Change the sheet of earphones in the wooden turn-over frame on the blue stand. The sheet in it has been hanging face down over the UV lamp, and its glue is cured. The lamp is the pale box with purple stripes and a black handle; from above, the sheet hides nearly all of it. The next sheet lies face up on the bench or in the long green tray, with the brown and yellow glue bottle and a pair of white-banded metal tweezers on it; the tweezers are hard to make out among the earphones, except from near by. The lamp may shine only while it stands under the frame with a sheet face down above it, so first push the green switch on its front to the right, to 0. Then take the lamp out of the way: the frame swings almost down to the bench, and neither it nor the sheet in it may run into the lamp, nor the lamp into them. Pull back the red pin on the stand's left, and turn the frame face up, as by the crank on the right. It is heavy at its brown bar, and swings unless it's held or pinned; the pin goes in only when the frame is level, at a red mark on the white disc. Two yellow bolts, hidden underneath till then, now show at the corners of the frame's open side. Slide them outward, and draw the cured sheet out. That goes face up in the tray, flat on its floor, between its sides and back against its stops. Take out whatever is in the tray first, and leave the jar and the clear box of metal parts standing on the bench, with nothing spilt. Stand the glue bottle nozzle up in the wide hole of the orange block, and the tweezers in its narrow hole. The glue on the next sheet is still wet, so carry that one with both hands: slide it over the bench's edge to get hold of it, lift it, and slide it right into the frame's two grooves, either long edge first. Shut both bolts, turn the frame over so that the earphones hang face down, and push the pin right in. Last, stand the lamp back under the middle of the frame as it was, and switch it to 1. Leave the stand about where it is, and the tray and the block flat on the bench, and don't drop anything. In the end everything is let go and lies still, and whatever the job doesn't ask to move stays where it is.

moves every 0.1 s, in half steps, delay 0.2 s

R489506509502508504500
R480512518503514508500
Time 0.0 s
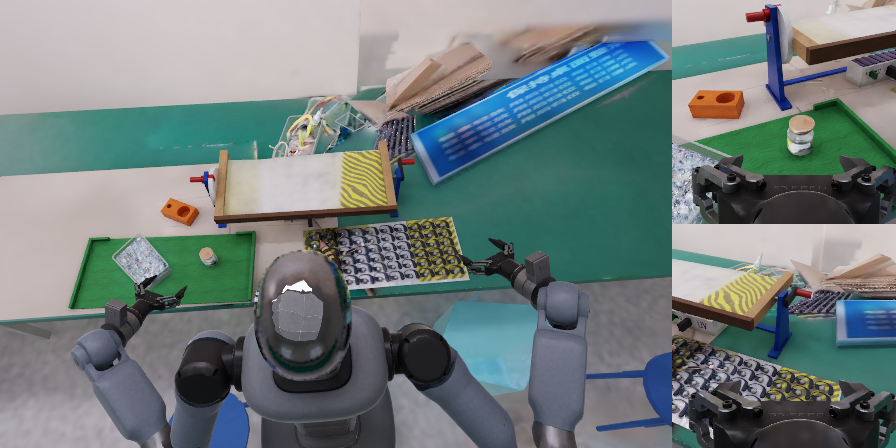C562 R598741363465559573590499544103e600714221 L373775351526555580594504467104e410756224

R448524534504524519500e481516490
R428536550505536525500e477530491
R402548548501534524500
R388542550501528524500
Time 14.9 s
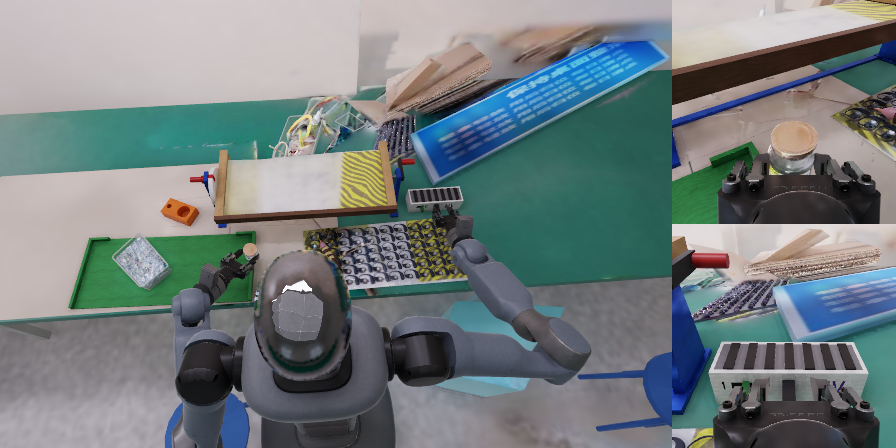C562 R597792426495551586600501506045e624717282 L429787380539552576588504452046e416766235

L534542518492498499490e496508520
L519536508e485500506
L506534501
L504530498
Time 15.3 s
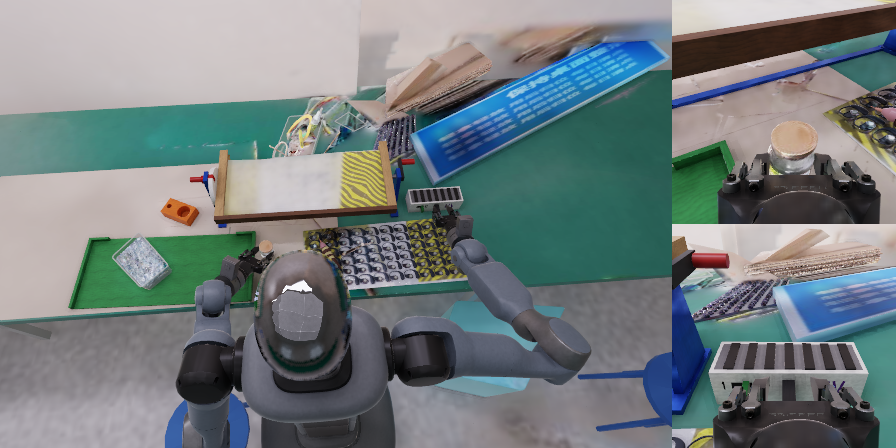C562 R597792426495551586600501506045e624717282 L441796386537556574589500455046e419770241

L502516500
L504506500e490498499
L504500500e490498499
hold
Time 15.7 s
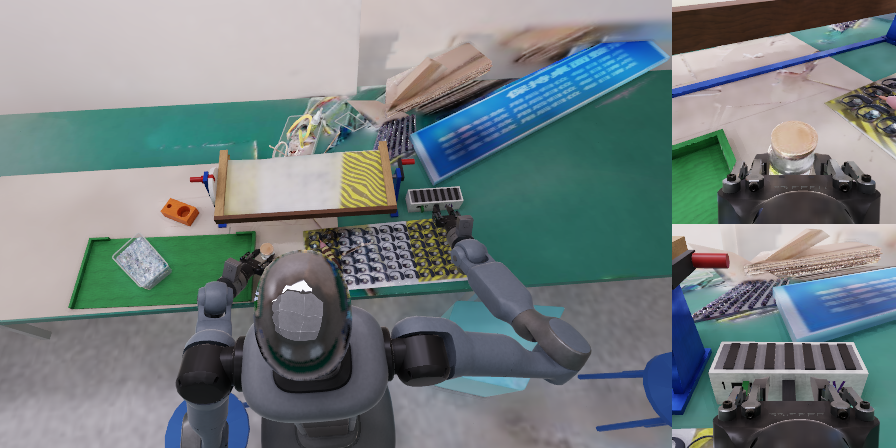C562 R597792426495551586600501506045e624717282 L441801386537557573589500455046e419769241

hold
hold
L502500498500500500524
L502498496500500500524
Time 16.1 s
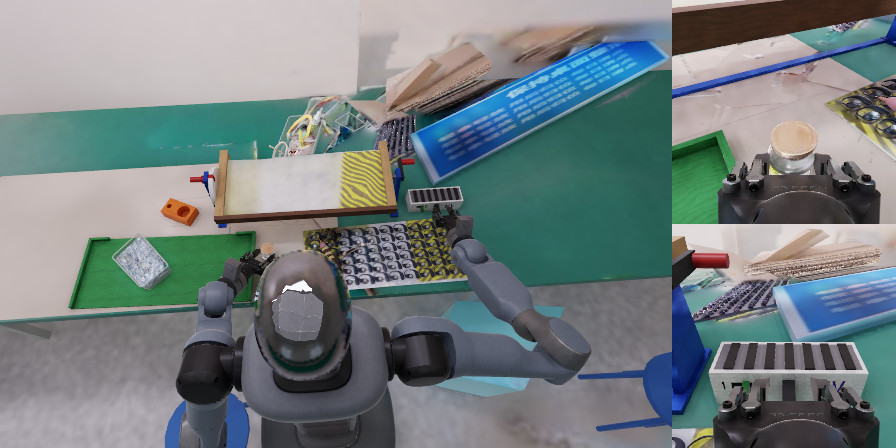C562 R597792426495551586600501506045e624717282 L441801386537557574589500455046e418769241

L494482483500500500521
L487468472500500500507e475480473
L477448457e470470459
L469434448502498500500
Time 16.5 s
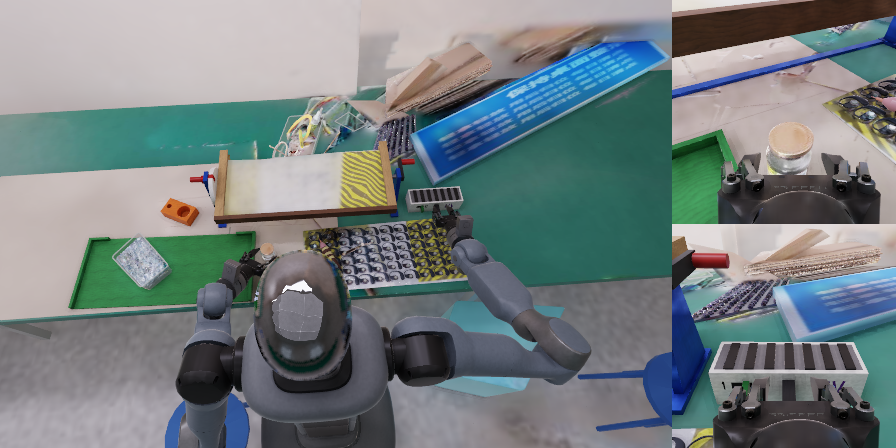C562 R597792426495551586600501506045e624717282 L440799384537557573589500455068e417768238

L459418449509490495461
L449412452513482493461
L429418466513472491471e537464438
L416422481511466487490e533472453
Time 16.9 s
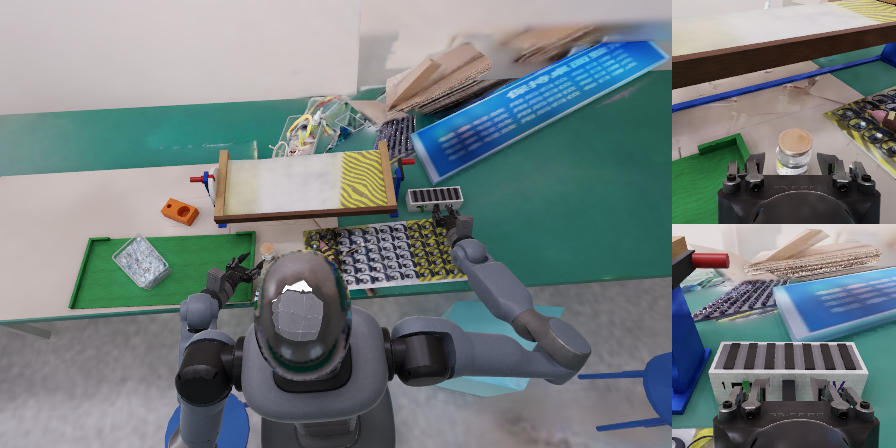C562 R597792426495551586600501506045e624717282 L433785374534553577592499460049e416762228

L396448499505462489500
L384470513501458490500
L379488523497458492500e402466495
L377512521491460493500e365452501
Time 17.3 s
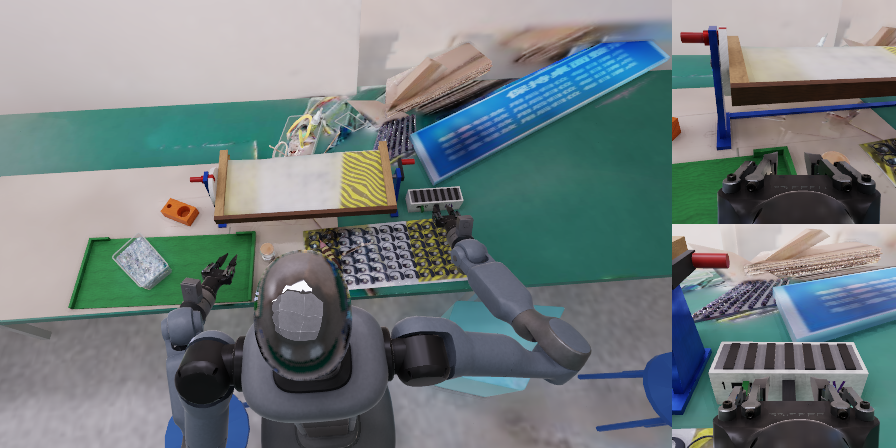C562 R597792426495551586600501506045e624717282 L414771372517546587598492485030e421757221

L379532519484462496500
L381538519482462496500
L381538521482462496500e406482554
L381542521480462496500e410484567
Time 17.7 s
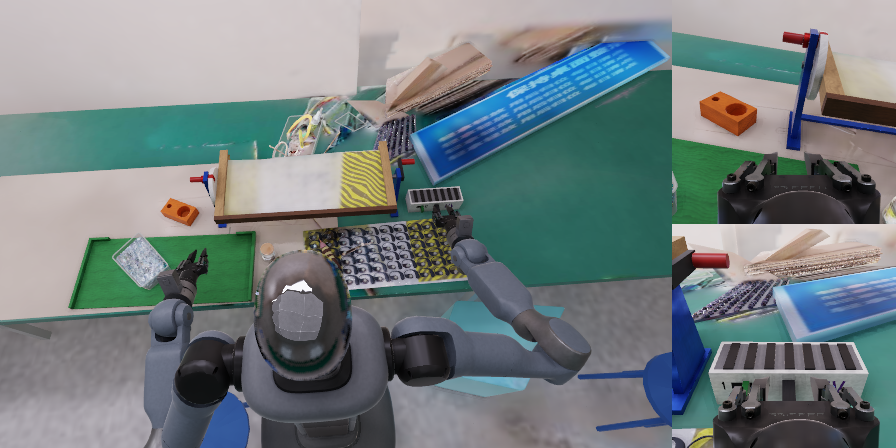C562 R597792426495551586600501506045e624717282 L388773376493551585598486516030e401752224

L379536521476458497500
L377528523474456499500
L385516525472458501500e423488618
L389512524472458499500e430482625
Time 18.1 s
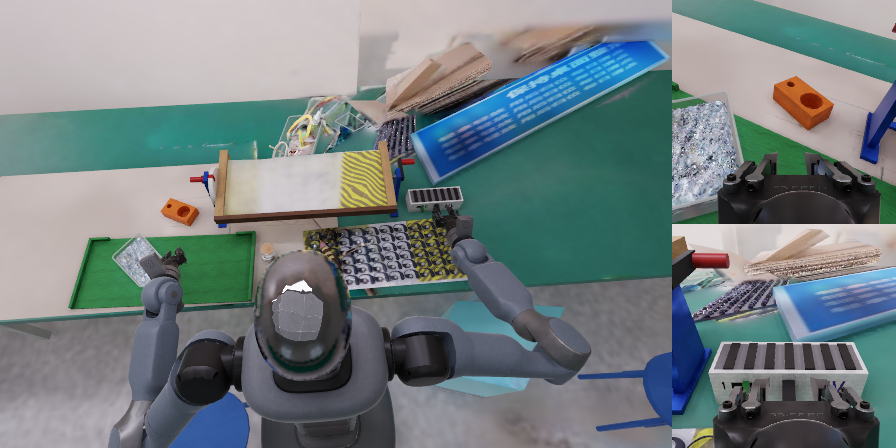C562 R597792426495551586600501506045e624717282 L362781380470565570587489548030e384750239

L417502519480470500500
L446502512488482501500
L477504506494492501500e473474523
L494502503e477474504
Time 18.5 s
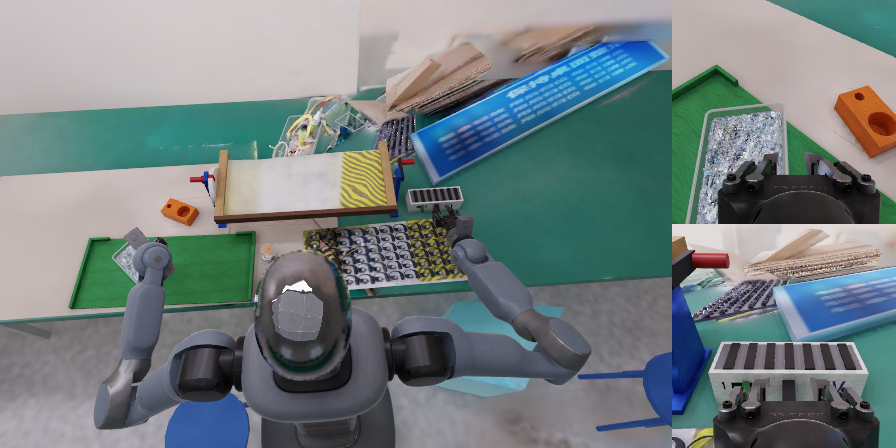C562 R597792426495551586600501506045e624717282 L344783384456575550573498568030e373748260

hold
L500504498
hold
hold
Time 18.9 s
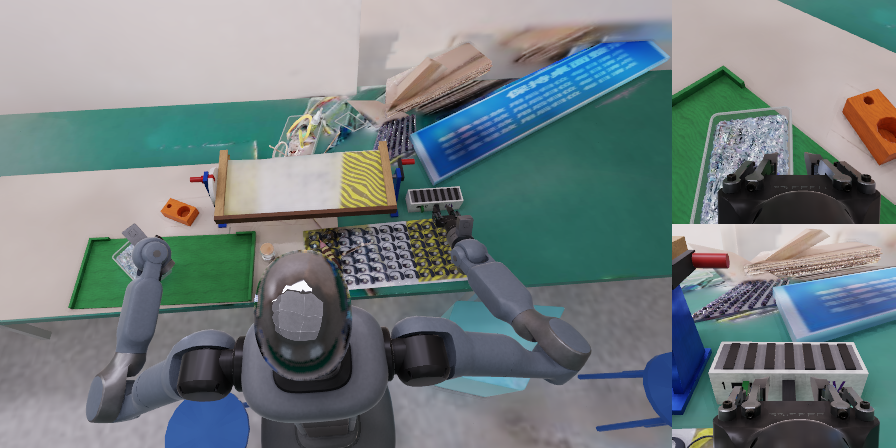C562 R597792426495551586600501506045e624717282 L342783385454576546571500571030e370745263

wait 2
L498512502
L498524504
L496542504e478470498
L496552504500498498500e470460499
L492544499
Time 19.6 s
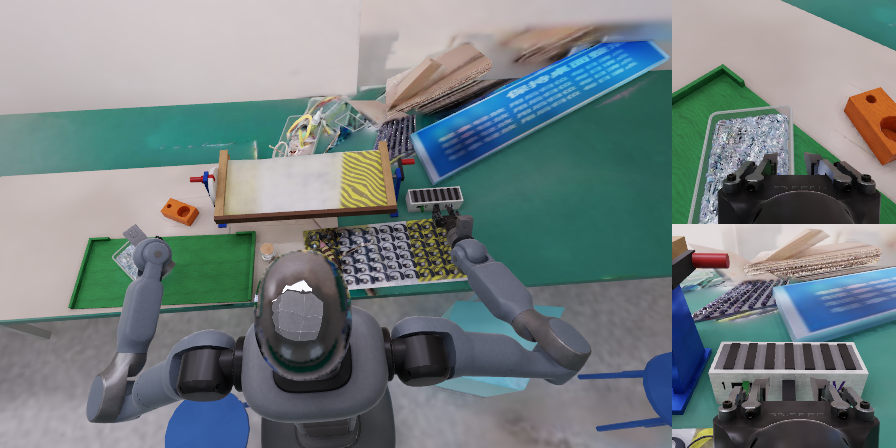C562 R597792426495551586600501506045e624717282 L341786386454576546571499571030e369745262

L496536500
L496516502500498500470e485480506
L500506500500498500470e485480506
L500498502500500502481
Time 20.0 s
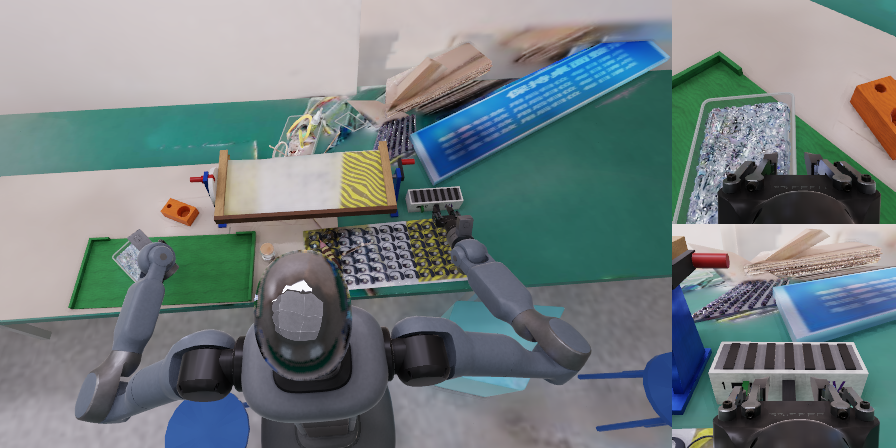C562 R597792426495551586600501506045e624717282 L340793386454576546570500571030e366741262

hold
hold
hold
hold
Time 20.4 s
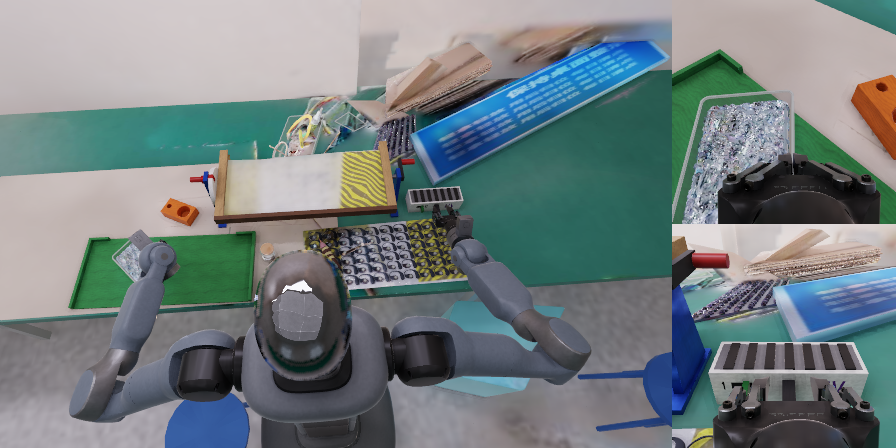C562 R597792426495551586600501506045e624717282 L340794386453576545569500572003e365738263

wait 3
L500486500
L500474500
L500464502e471454505
L500460504e465442506
L498472504
L498486504
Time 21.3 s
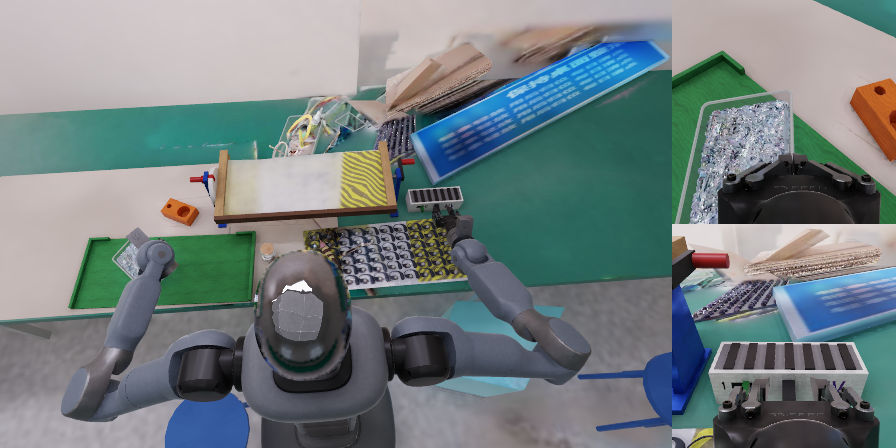C562 R597792426495551586600501506045e624717282 L341791385454577545569499573002e362734263

L498492504
L496492504
L496490504
L496490504
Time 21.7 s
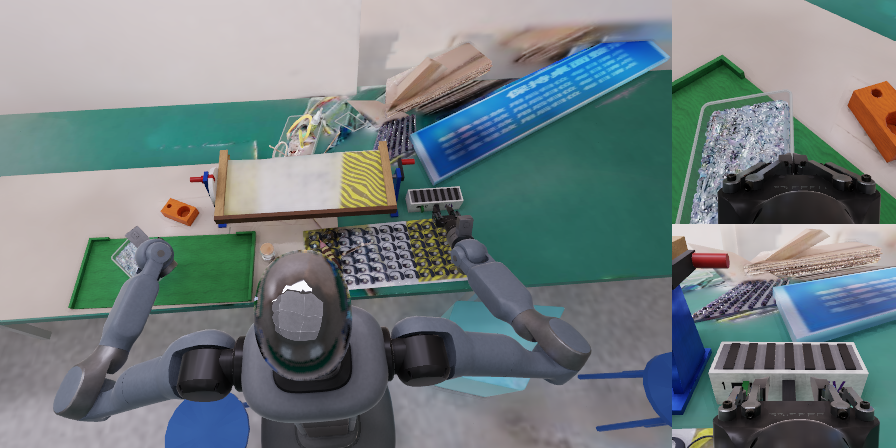C562 R597792426495551586600501506045e624717282 L341789385454577545569499572002e360731263

L496490504
L496490504
L496490504
L496490504
L496492504
L498496502
hold
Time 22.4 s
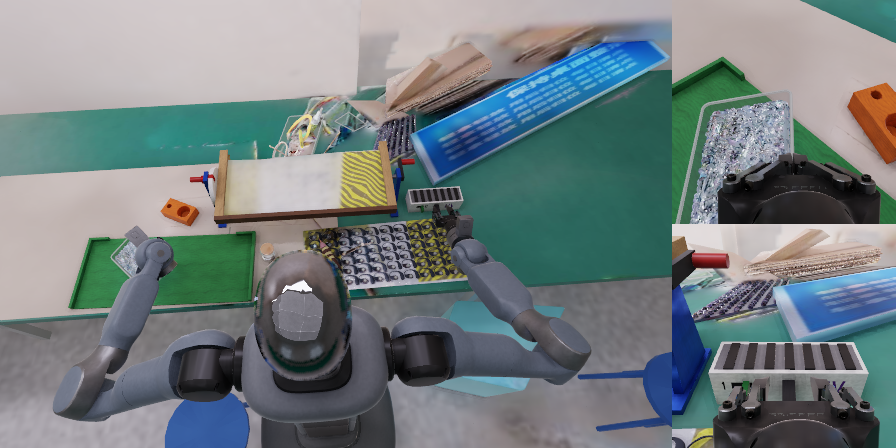C562 R597792426495551586600501506045e624717282 L341789386454576545569500572002e360731263

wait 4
L495496511500502500498
L490494521500504500498
L477494544500508500498e482472534
L469494561498512500498e481468548
L458490574498512500498
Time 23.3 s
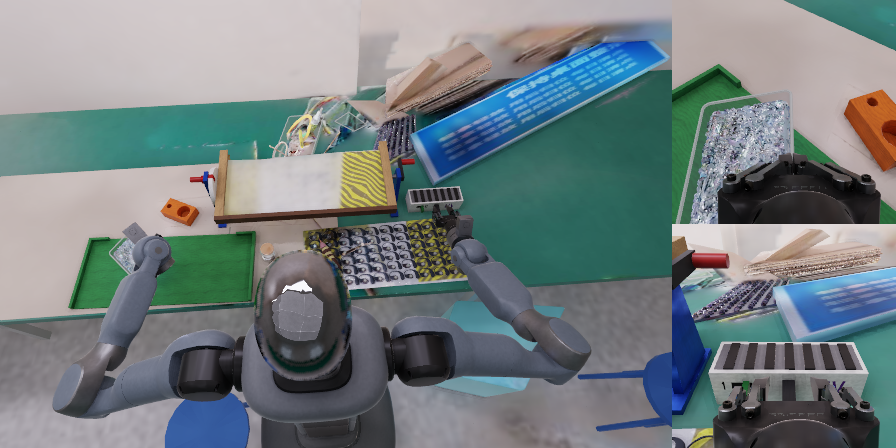C562 R597792426495551586600501506045e624717282 L340787388454576546570499571002e360731265

L455494582500512500498
L456500586500512500498e501498566
L460506586500512498498e502494571
L458504586500512500498
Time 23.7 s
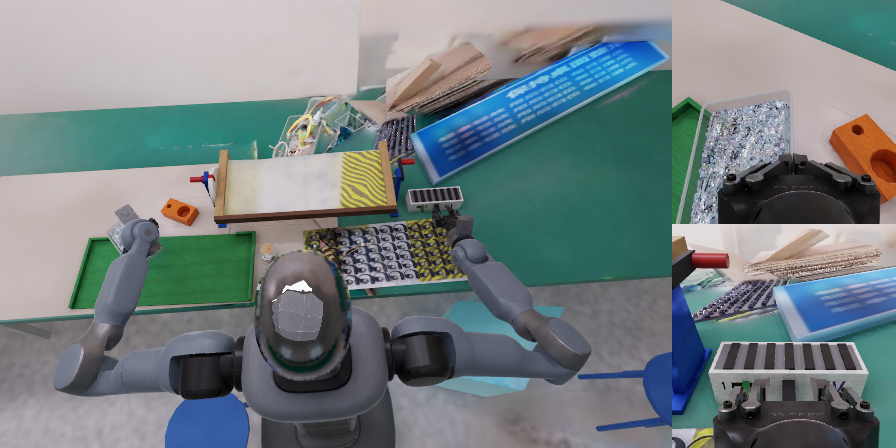C562 R597792426495551586600501506045e624717282 L332785406460576551579500562002e358728278

L458508586500512500498
L466514587498514498498
L461512584498512498498e501448587
L455506576500510500498
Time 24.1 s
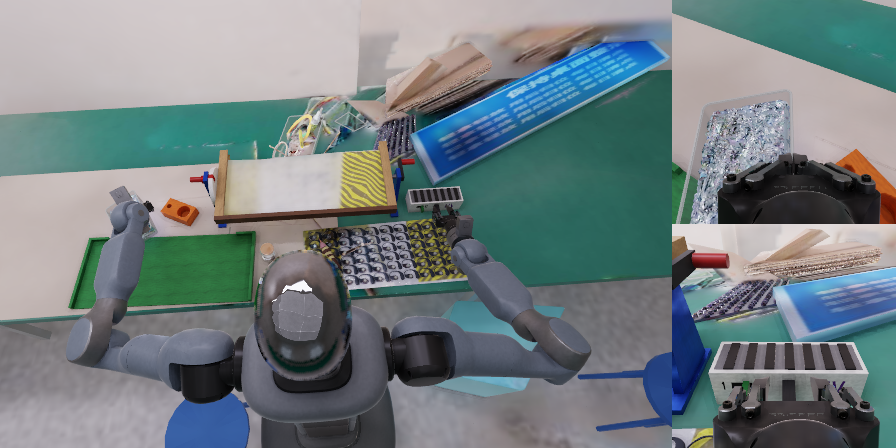C562 R597792426495551586600501506045e624717282 L326786425466576556585500552002e360728293

L458508568500508500498
L472520549498506500498
L478522538500506500498
L483528522
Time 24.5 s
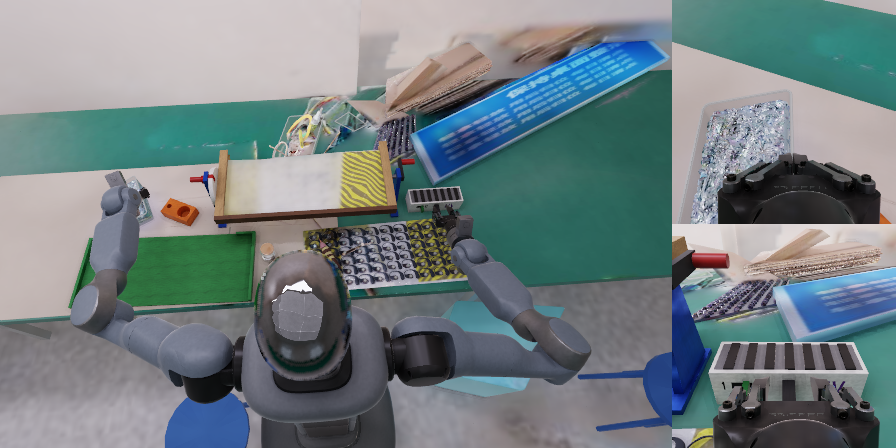C562 R597792426495551586600501506045e624717282 L320788440472576558590500544002e362721308

L489532511e509490527
L498530504e504488517
L500524502
L502518500
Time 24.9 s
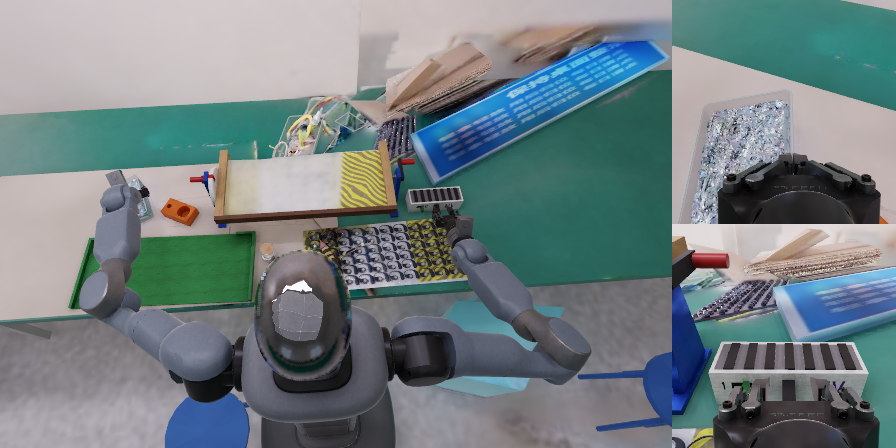C562 R597792426495551586600501506045e624717282 L317793444473576559591499542002e365719315

L502514498
L502512496
L502512496
L502512496
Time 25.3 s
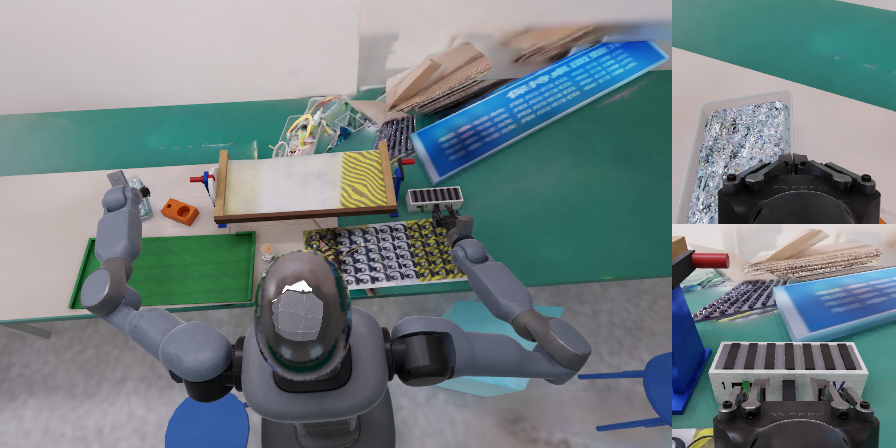C562 R597792426495551586600501506045e624717282 L317794445473575560591499542002e365719316

L502512496
L502512496
L502512496
L502510496
L500508496
L500506496
L500506496
L500506496
L500506496
L500506496
L502506498
L500506498
L500504498
L498502498
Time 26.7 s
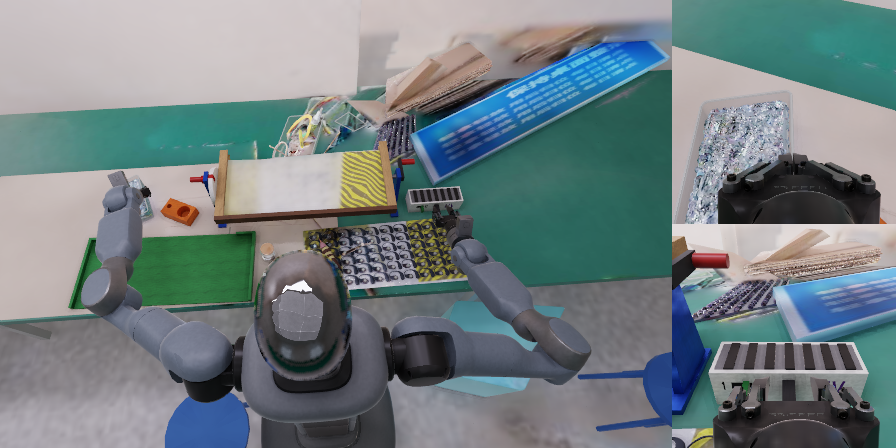C562 R597792426495551586600501506045e624717282 L317795445473576560591499542002e365719317

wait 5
L500502498498500500524
L500502498498500500524
R491486507499504512500 L500474498502500500518
R484474514497508524500 L506450497502500500505
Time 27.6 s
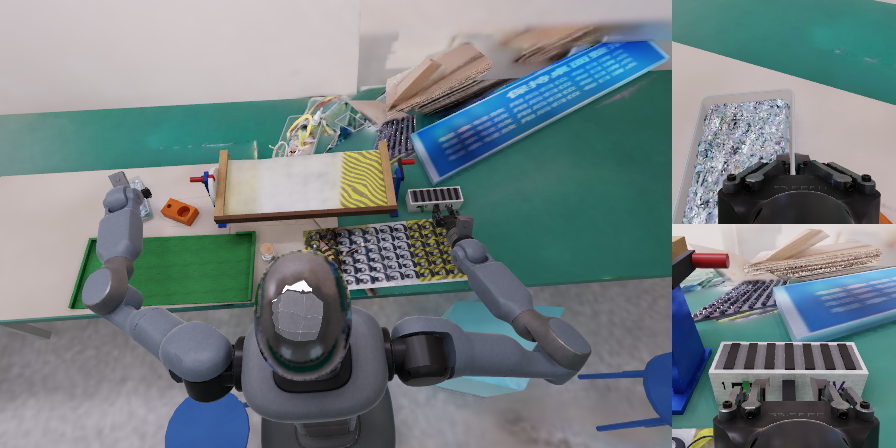C562 R597792426495551586600501506045e624717282 L317796445473576559591499542006e366719317

R470450531497514546500 L532430487511500487521
R461438540495520562500 L559422478519500474521e451464418
R461432548497522566500 L581430459529498459514e448460392
R461438546495522566500e464574514 L606440453536498448500
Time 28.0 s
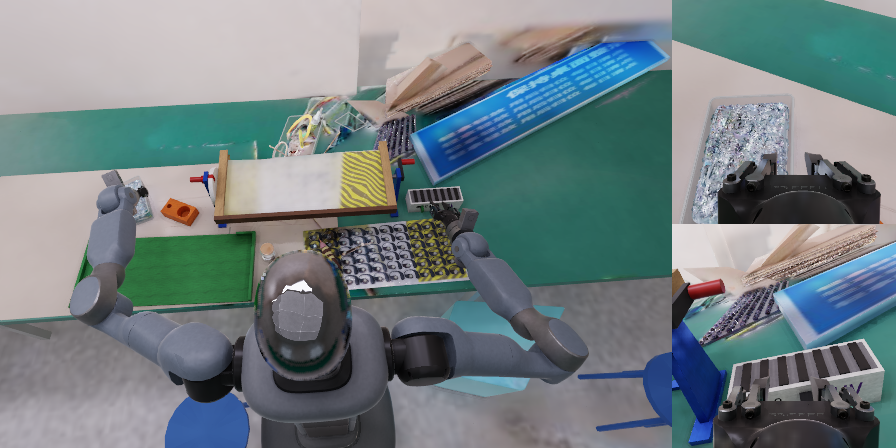C562 R591786429488552585596527497045e623721282 L320788440478576561589491544036e361716308

R465448546493522566500e458582519 L618450453534500443500
R465450546495524568500 L621448461537500442500
R467458547495524566500 L616448467537498442500
R465464546495522566500 L612452468535496441500
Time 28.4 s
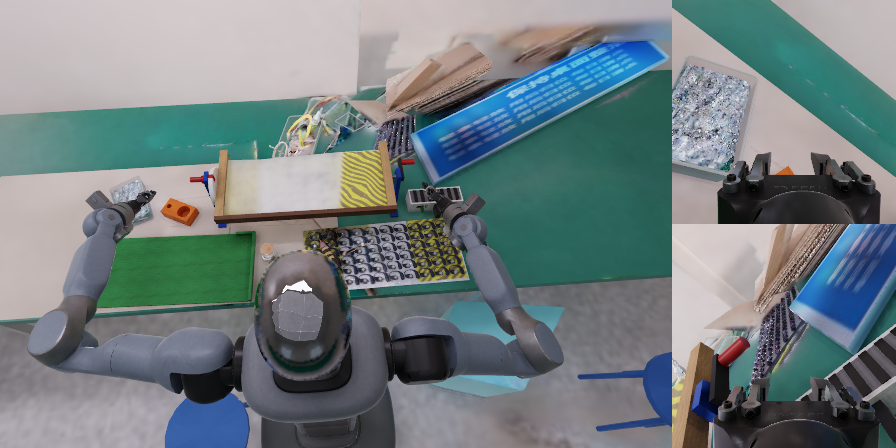C562 R581774438477547585569569481045e616735286 L338776430503562578575447540044e352708286

R467472547493522566500 L613450478537496440500
R467478545493522566500 L613454482537498442500
R476486534495518550500e443554526 L612458490535498441500
R485494523496512534500e454538519 L607454498535496441500
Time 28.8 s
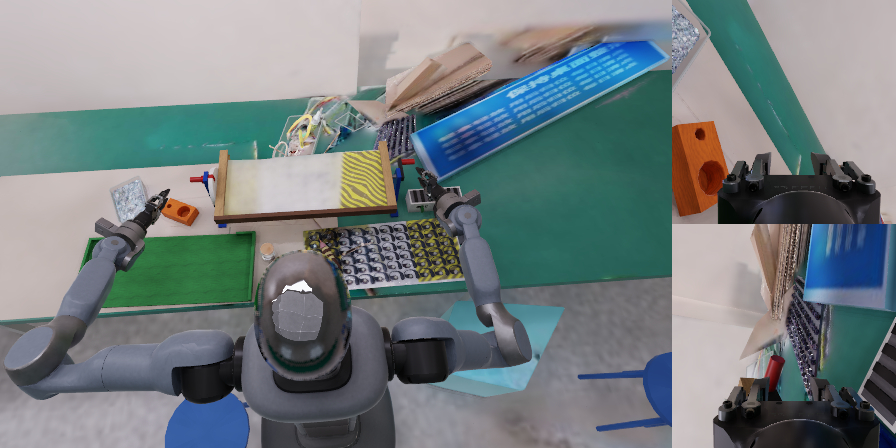C562 R572767447469538587524592469045e605748292 L359765425521532593540411521044e350701275

R496496514498506518500 L584464503527498455500
R504500504 L562478503517500470500e510552497
R506500501 L528480505510498485500e507536493
L512488501503500494500
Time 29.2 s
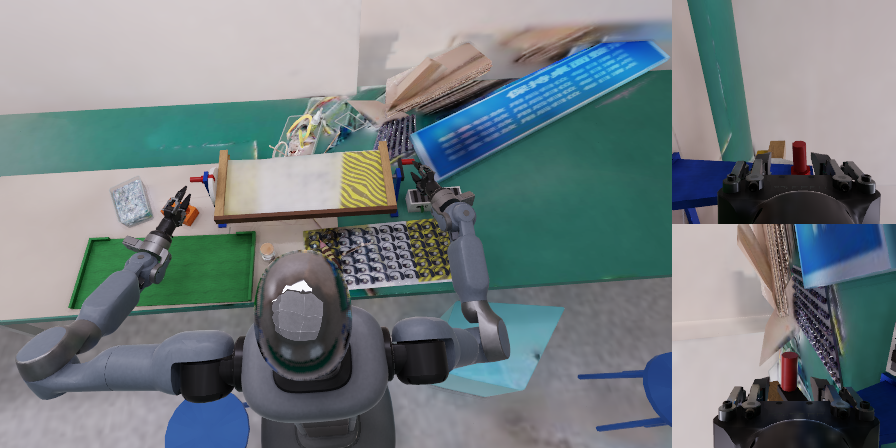C562 R569766451468533589502594466045e598755296 L377758424525503597505400502044e351706276

L504488504
L504488504
L504488504
L504488502
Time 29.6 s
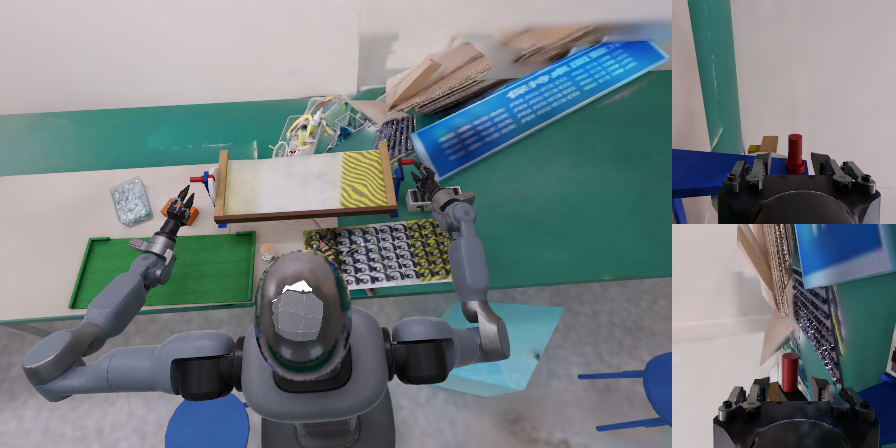C562 R569765452468533589502594466045e598755296 L379758424524500597500400500044e352710275

L504488502
L504488504
L504488504
L504488502
L504488502
L504488504
L504488504
R497504510 L505488513
R494506517 L508488523
R486512533 L514488540
R481516546 L516488552
R484514538 L513486544e519556512
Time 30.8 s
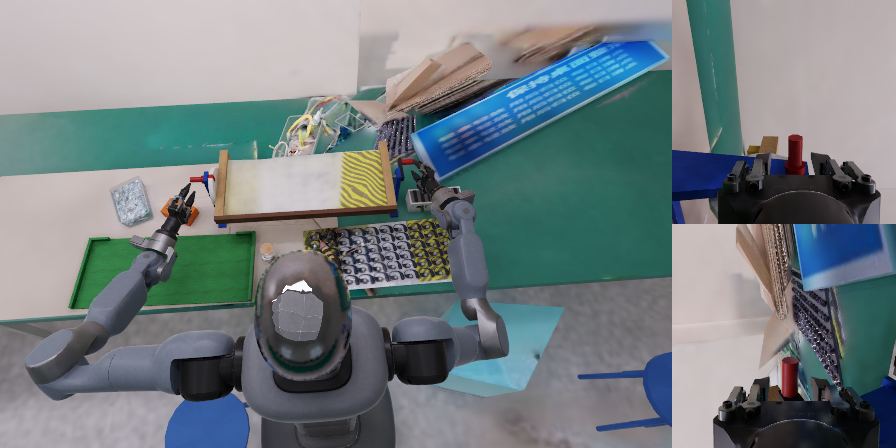C562 R569766454468534589502594465045e597755298 L380758427525501597501400501044e352712276

R489510527 L507486531e518550504
R493506513502500500460 L498492514502498498460
R493502505502500500460 L499492506502498500460
R496502500500500500467 L502490504502500500466
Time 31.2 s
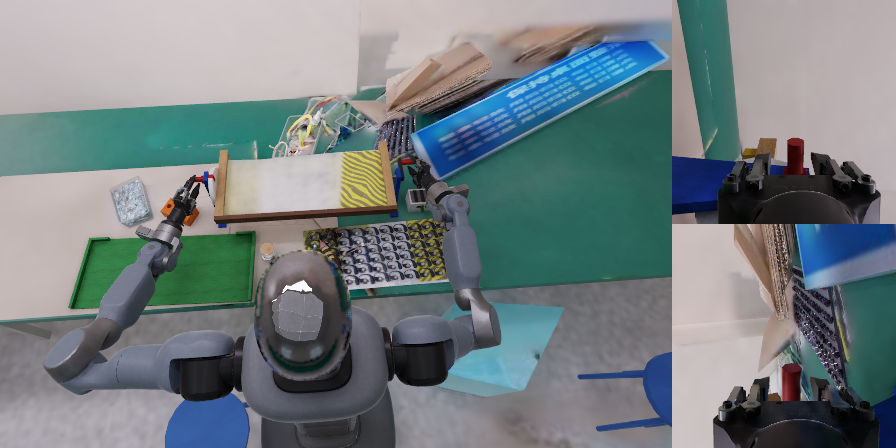C562 R567769461469533589501594465039e594756304 L382758434525500597500400500039e355721279

R496498502500500500479 L502496502500500500483
R496498502500500500479 L502498502500500500483
R496498502500500500479 L502498502500500500483
R496496502 L502498502
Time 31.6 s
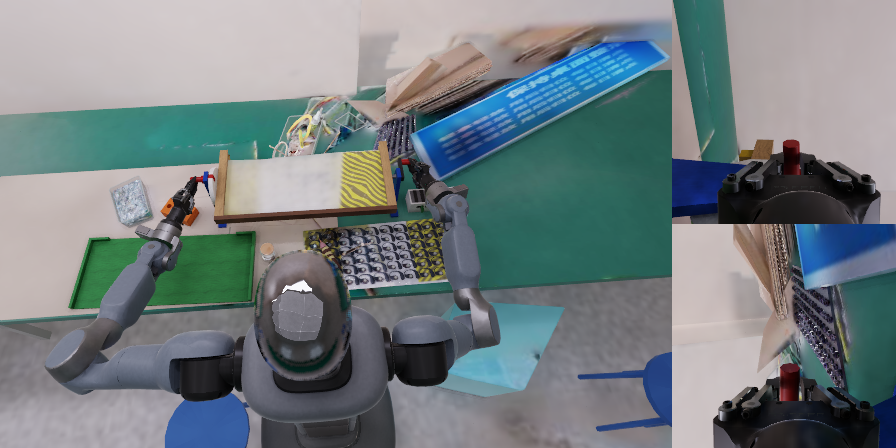C562 R567769461469533589502594465022e594756305 L382756434525499597500400499018e355722279

R496496502 L502498502
R496496502
R496498502
R496498502
R496498502
R496498502
R496498502
R496498502
R496498502
R496498502
R496498502
R496498502
R496498502 L492498501
R496498502 L482498500
R496498502 L474498499
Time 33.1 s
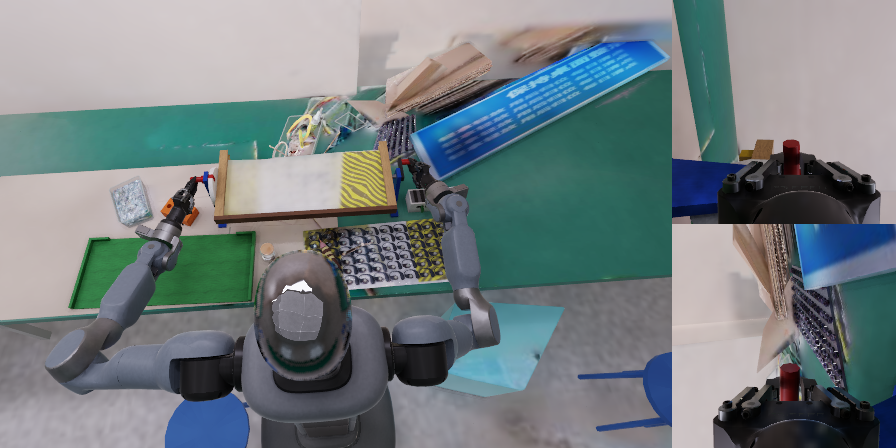C562 R567769461469534589502594465022e594756305 L382756434525499597500400499018e355722279

R496498502 L466498500e505516490
R496498502 L474498501e505516490
R496498502 L488498501
R496498500 L494498501
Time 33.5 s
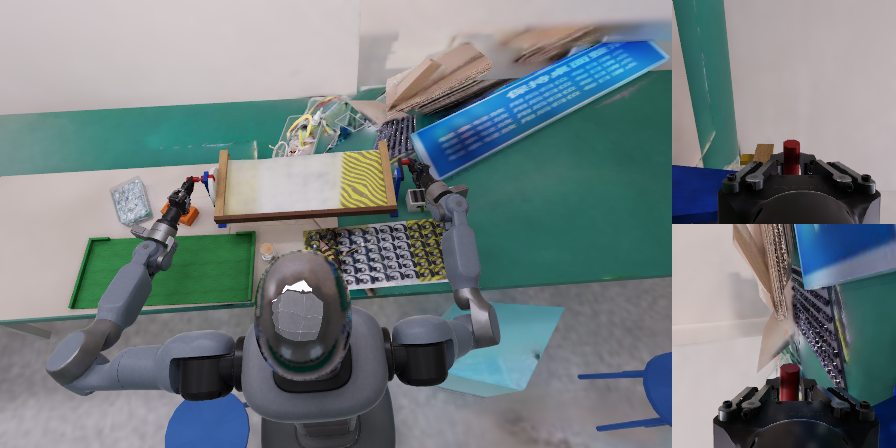C562 R567769461469534589502594465022e594756305 L378756434525499597500400499018e356723278

R496498500 L496498502
R496500500 L496498500
R496502500 L496498500
R496502500 L496498502
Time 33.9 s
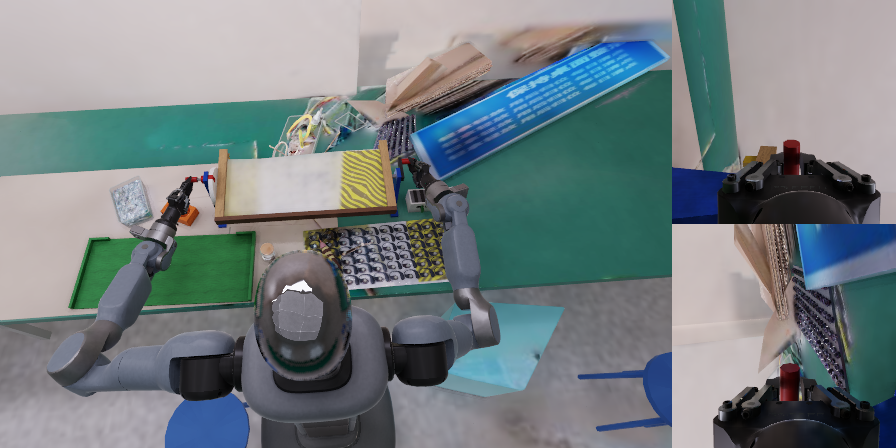C562 R567769461469533589502594465022e594756305 L378756434525499597500400499017e356723278

R496502500
R496502500 L496498502
R496502500 L496498502
R496502500 L496498502
R496502500
R496502500
R496492500
R496484498
R497464490
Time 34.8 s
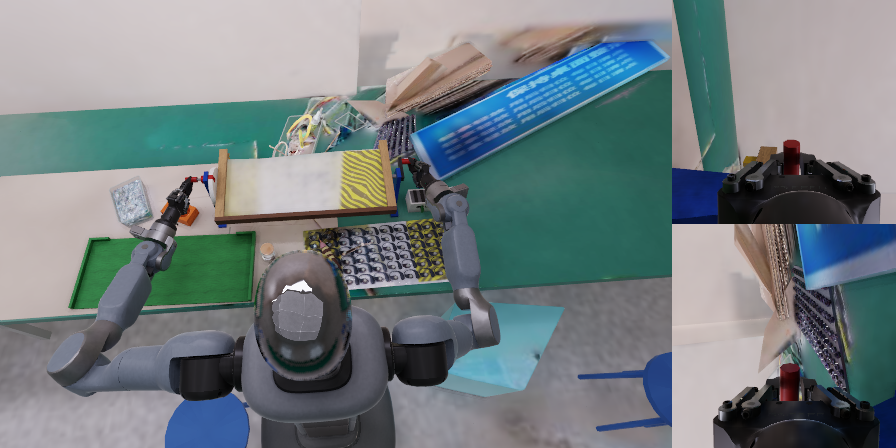C562 R567769461469534589502594465022e594756305 L378756434525499597500400499017e356723278

R496452481
R498450468
R498452460
R498464447
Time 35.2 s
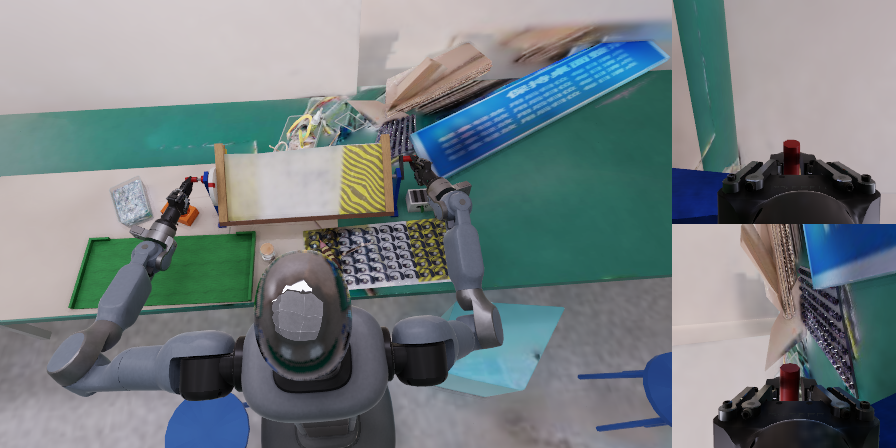C562 R567761458469534589501594465022e596755303 L378756434525499597500400499017e356723278

R498474441
R499488437
R499500436
R499516437e499510436
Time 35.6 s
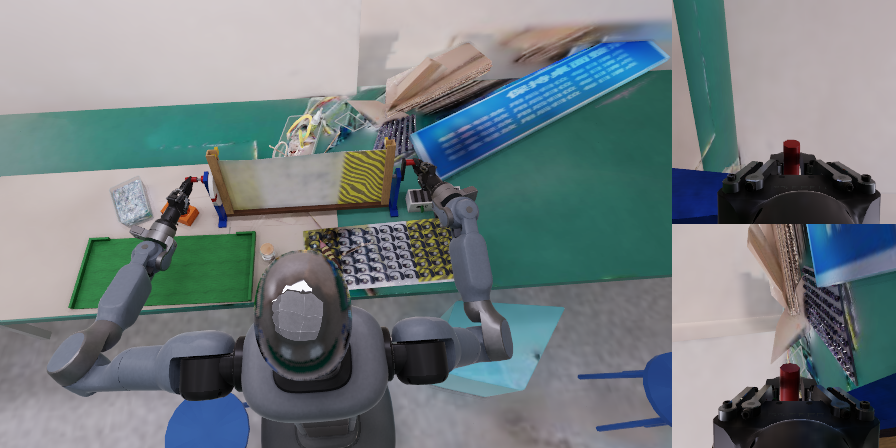C562 R568755448469533589501594465022e599754295 L378756434525499597500400499017e356723278

R498528441e493512437
R499540452
R498550460
R497554472
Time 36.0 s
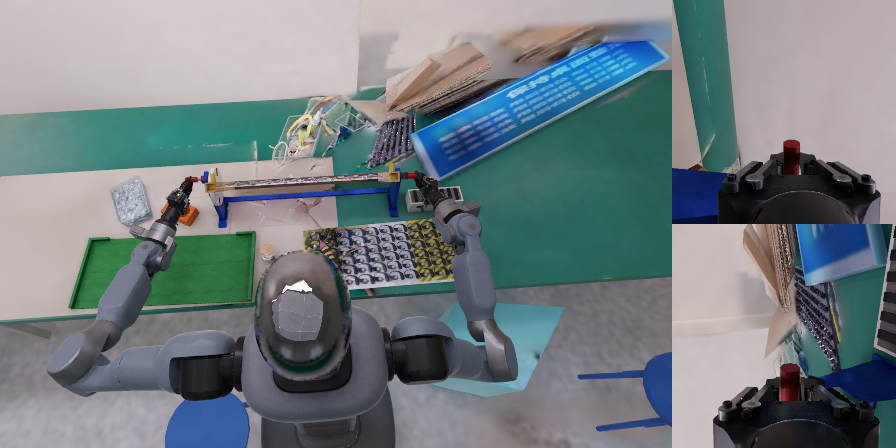C562 R568758436469533589501594466022e599755283 L378756434525499597500400499017e356723278

R496556479
R497548488
R497546492
R496536496
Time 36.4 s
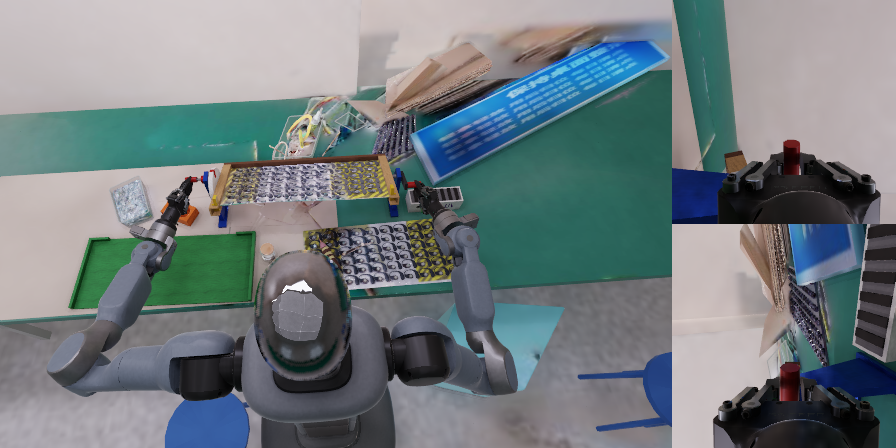C562 R569765432469531590501595468022e598756276 L378756434525499597500400499017e356723278

R496524496
R496514498
R496512498
R496512498
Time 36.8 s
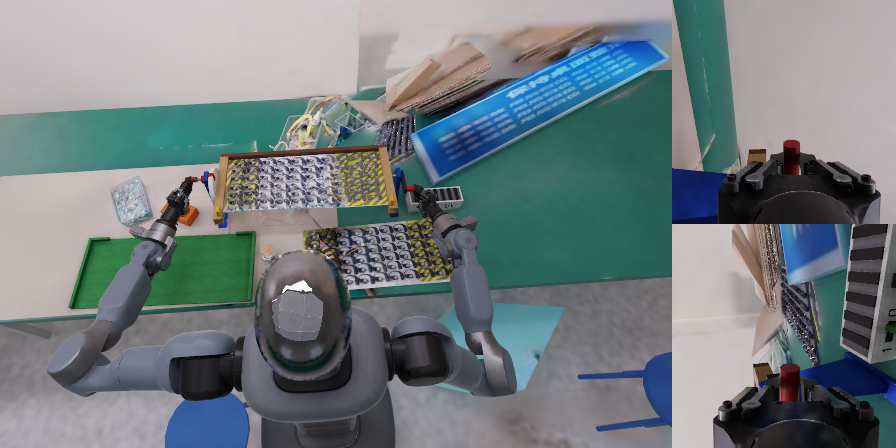C562 R569769432469533589502594466022e598757275 L378756434525499597500400499017e356723278

R496512498
R496510498
R496510498
R496510498
R496510498
R496510498
R496510498
R496510498
R496514498
R496518498
R496516498
R496514498
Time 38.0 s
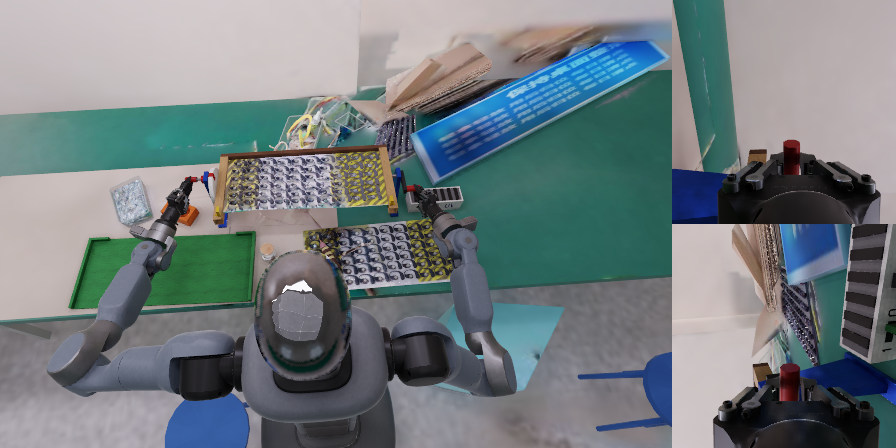C562 R569769432469533589502594466022e598757275 L377756434525499597500400499017e356723278

R494512497
R494512497
R496512498
R496510498
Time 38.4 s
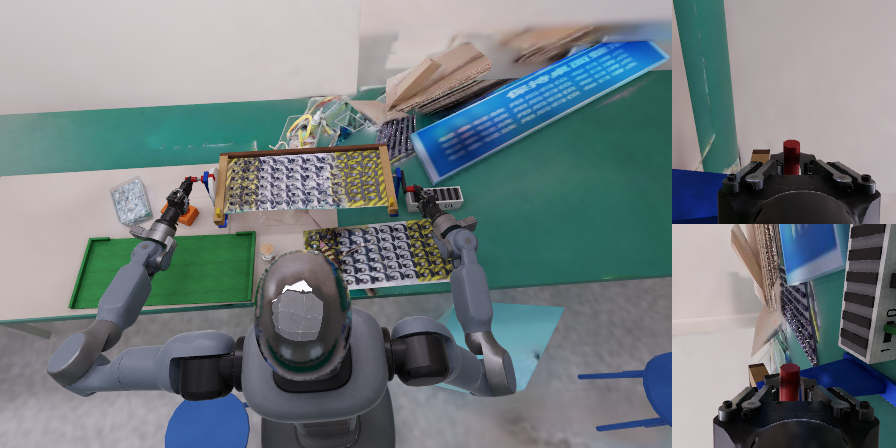C562 R569770432469533589502594466022e597757275 L377756434525499597500400499017e356723278

R496510498
R496510498
R496510498
R496510498
R496510498
R496508498
R496506498
R496504498
